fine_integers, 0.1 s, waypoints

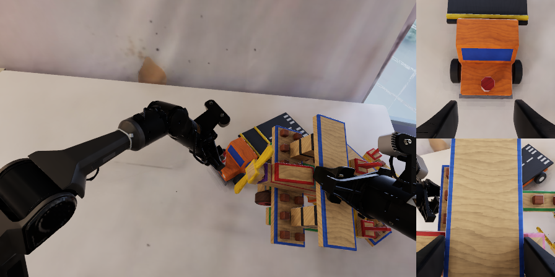R 259 -219 326, 68 38 -63, 14 -91 -40, 63. L 413 5 141, 31 -38 -87, -77 -64 1, 49. Camera 2 -36 733, 60 8 -79, 13 -99 0
25883,-21907,32614,-24982,346,-10359,6320,41328,465,14101,25705,-12116,6704,4949

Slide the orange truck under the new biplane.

25893,-21859,32570,-24983,344,-10283,2253,41337,54,14354,25525,-12267,6999,5000
